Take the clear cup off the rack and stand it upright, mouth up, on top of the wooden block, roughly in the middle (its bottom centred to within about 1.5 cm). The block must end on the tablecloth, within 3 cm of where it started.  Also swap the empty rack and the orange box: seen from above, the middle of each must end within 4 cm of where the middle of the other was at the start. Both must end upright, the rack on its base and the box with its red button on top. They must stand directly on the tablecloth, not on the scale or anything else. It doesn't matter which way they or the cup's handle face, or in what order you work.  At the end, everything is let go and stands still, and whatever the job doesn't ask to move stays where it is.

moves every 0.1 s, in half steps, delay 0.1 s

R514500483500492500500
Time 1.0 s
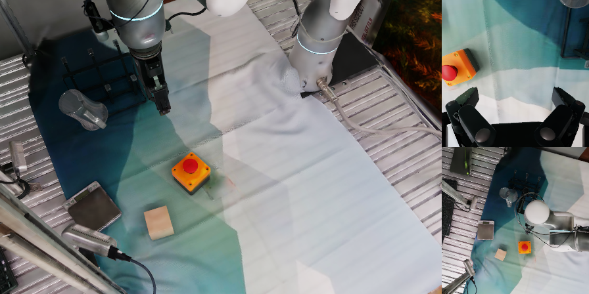C562 R465706392500600500544500410092e557554447

R526500464500482500500
R545514438500470500500
R558530425500464500500
R564554428503466500500
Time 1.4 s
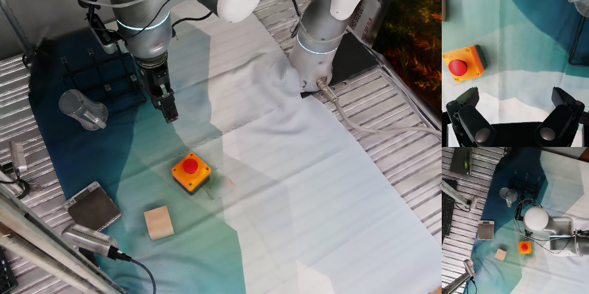C562 R469707384499600499556499417092e557555446

R561568439504468499500
R550560462504476496500
R536544479503486497500
R517522491501494499500
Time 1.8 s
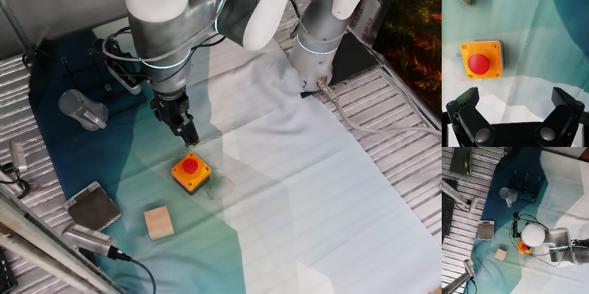C562 R478717372499600500571500430092e552556441

R513512498
R506506503
R504504501
R504504501
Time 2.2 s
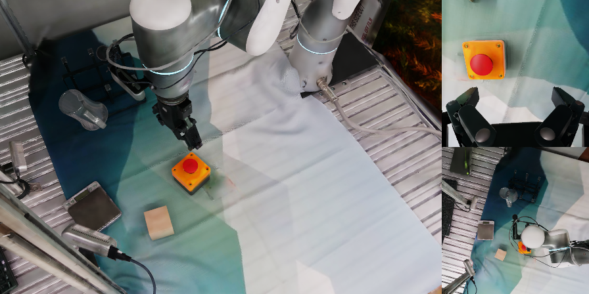C562 R480718372500600500572500430092e551556440

R504504501
R504502501
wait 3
R505506491
R511510483
R523524459
R533534440
R537546438
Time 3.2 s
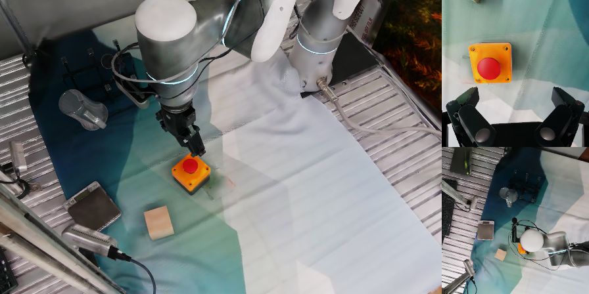C562 R483722365500600500571500429092e549558436

R530550446
R518556467
R507560484
R501560501
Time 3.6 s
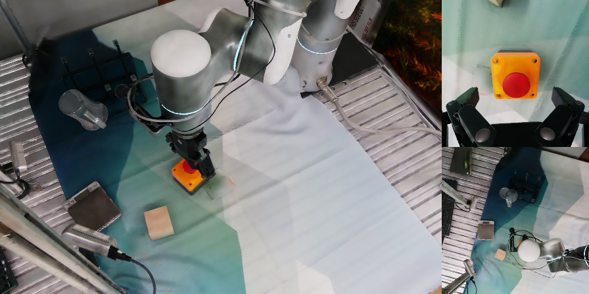C562 R487731357499600499572500431092e543561428

R502560510
R502544510
R500530508
R497514506500500500460
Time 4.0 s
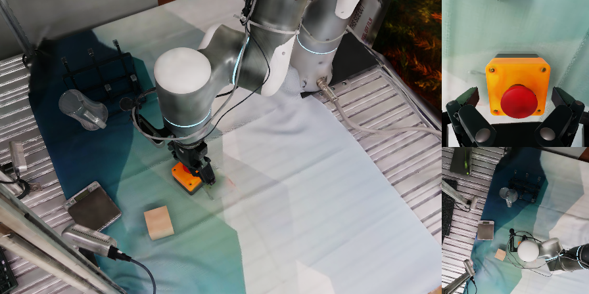C562 R488740358500600500572500431092e539564423

R494504503500500500460
R494500503500500500460
R496500501500500500460
R496500501500502500460
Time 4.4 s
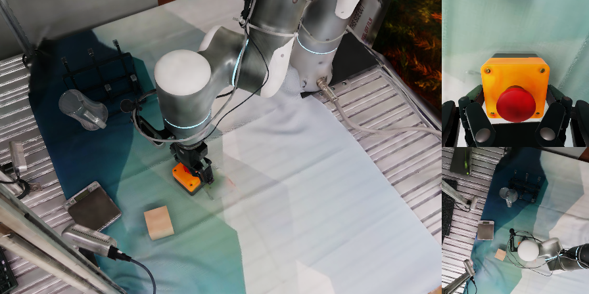C562 R488741358500600500572500431077e539564422

R496500501500502500460
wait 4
R497488500
R497476500
R490456519
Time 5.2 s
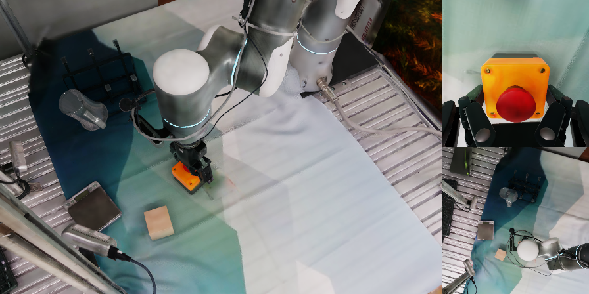C562 R488740359501600501572500430077e539564423

R481440531
R466450567497490503490
R461466596497480503490
R463486620500478500490
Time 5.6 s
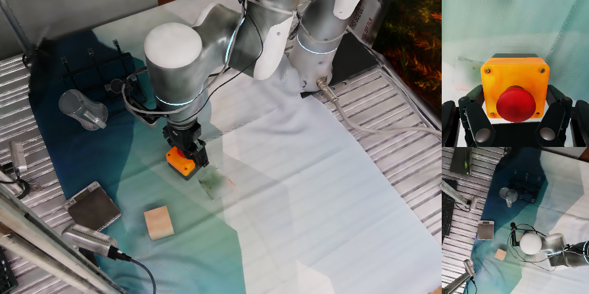C562 R482731371500600500578500438077e544560433

R460494625500474500490
R463508617500480500490
R464518610499490501490
R476530585
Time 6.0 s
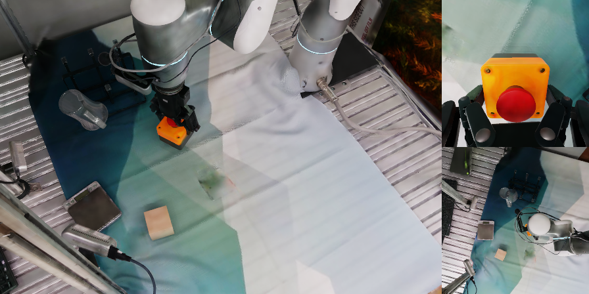C562 R474732392500600499588500453077e544559440

R487538562
R501540531
R506536514
R509524505
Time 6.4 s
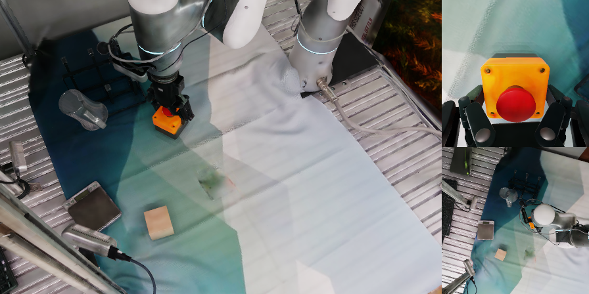C562 R471738400499600499587500451077e541560440

R507516504
R503508500501498499515
R503504500500498500515
R499500496501498501515
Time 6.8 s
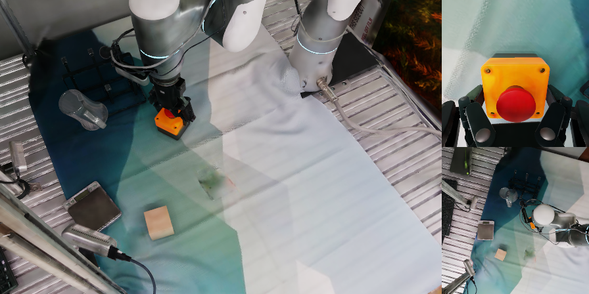C562 R472741401500600500587500451080e538561439

R500498497501500501509
R503500497
hold
hold
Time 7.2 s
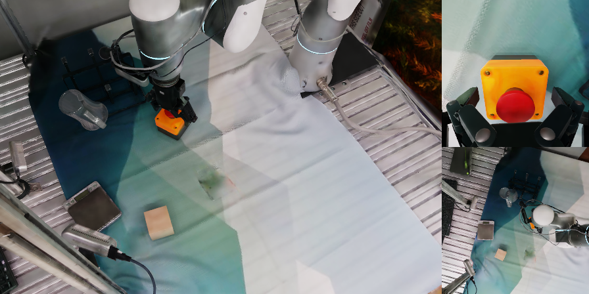C562 R472741400500600501587500451092e539560439

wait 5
R500486500
R500472500
R497440497
R491412492497500503500
R467412477495510520500
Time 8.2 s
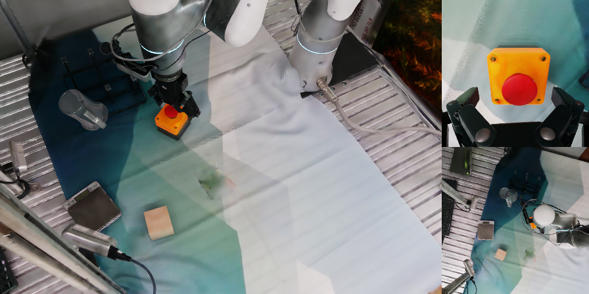C562 R475732403502600502587500451092e546558442

R454426473494518533500
R464466485497522541500
R463496498499532547500
R476520513502532547500
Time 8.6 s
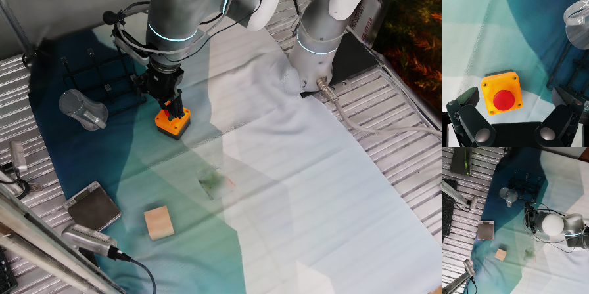C562 R461719391469595499572523435092e554555446

R467526535502536547500
R438514532500544555500
R420504520500544561500
R418494490500536561500
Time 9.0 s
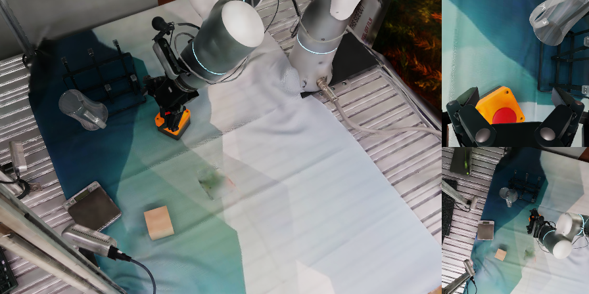C562 R455723396443582511543541419092e550556443

R443498459501528554500
R459508447502526549500
R464512443502526549500e428570356
R464516443504526551500e435592337
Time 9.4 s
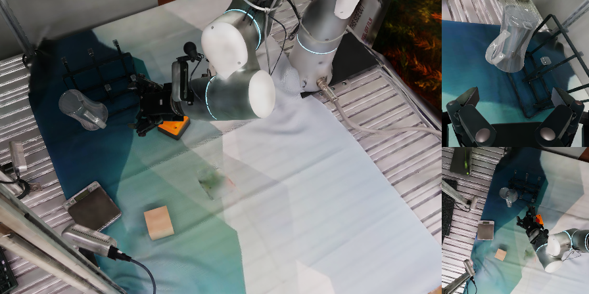C562 R439719397419547534491548413092e539566421

R463522440502526549500
R463524440501524545500
R461520446501524542500
R462516458501520537500
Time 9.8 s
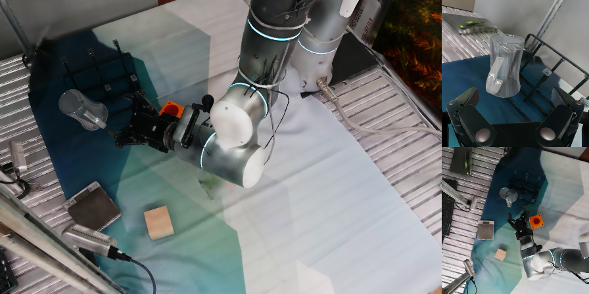C562 R431719392417519553457539419092e531585393

R465514464499516530500
R477510475500512520500
R481506482499508513500
R490504487499504507500
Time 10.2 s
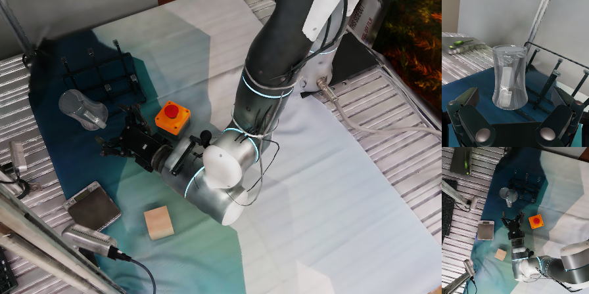C562 R427721388421506560444531423092e530599380

R494500492
R497500494
R497498497
hold
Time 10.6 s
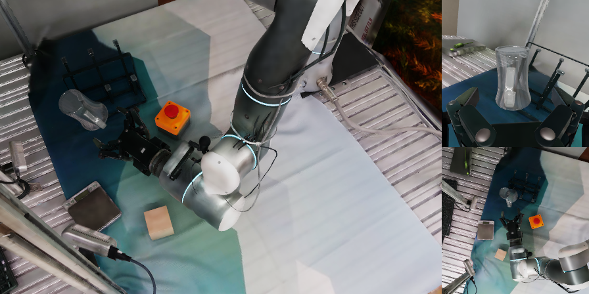C562 R426721387421505561443531424092e530601378

hold
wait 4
R493502504
R486506509
R472512520500500497500
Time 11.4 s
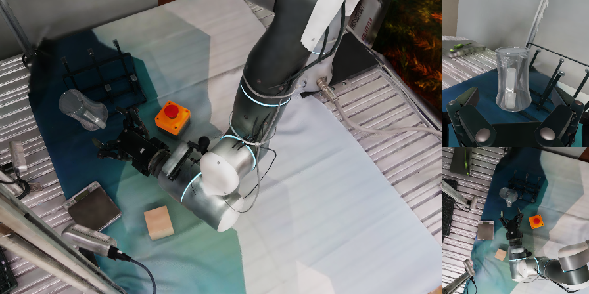C562 R425721388421505561443530424092e529602378

R460516530
R453514541
R453516543503502500500
R457514539504502501500
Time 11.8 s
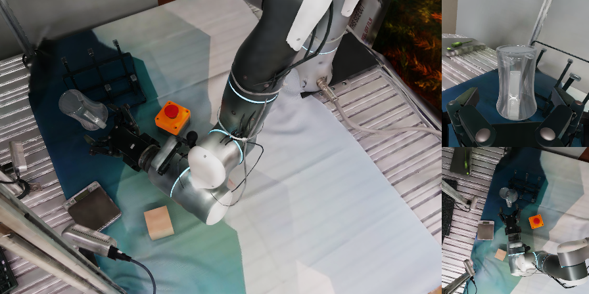C562 R417724393421506561444531424092e525603380

R462510533503502503500
R468508528503500503500
R471508525503500503500
R479508519
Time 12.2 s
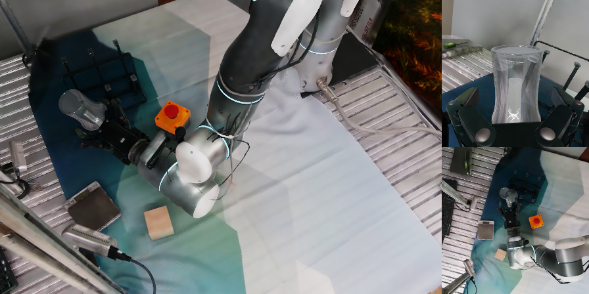C562 R411726399421503561443532425092e522606380

R485506513
R492502503500500503460
R497500500499500501460
R500502497500500500460
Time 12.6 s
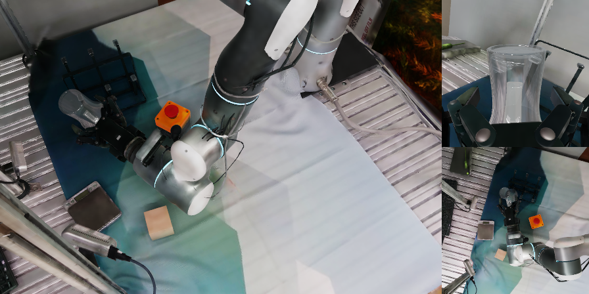C562 R409726400421502562442532425073e521608380

R500502497500500500460
R500502497500498500460
R501502499500498500460
R503502500500500500460
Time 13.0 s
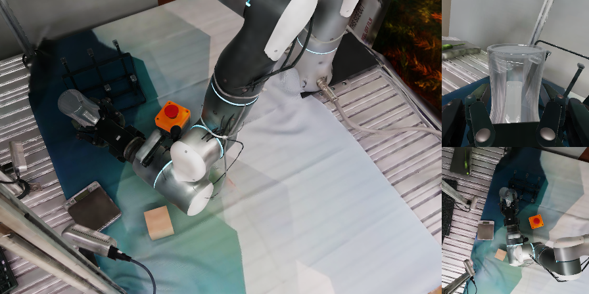C562 R408726400421502562442532425068e521608380

hold
hold
R501492501
R500484500
R500452497
